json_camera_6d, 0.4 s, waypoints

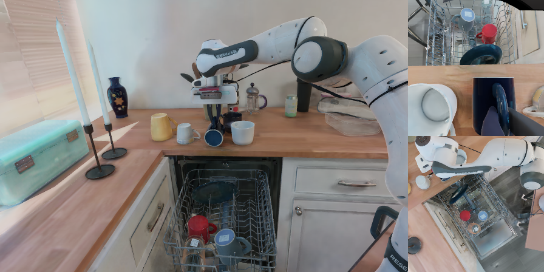R 49 -61 1049, 6 94 33, -98 0 19, 11. Camera 446, -6 -92 -38
{"arm": {"position": [0.049, -0.061, 1.049], "rotation": [-0.184, 0.334, -0.924, -0.981, -0.003, 0.194], "gripper": 0.011}}

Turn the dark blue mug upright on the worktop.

{"arm": {"position": [0.043, -0.072, 1.033], "rotation": [-0.169, 0.405, -0.899, -0.983, -0.009, 0.181], "gripper": 0.000}}
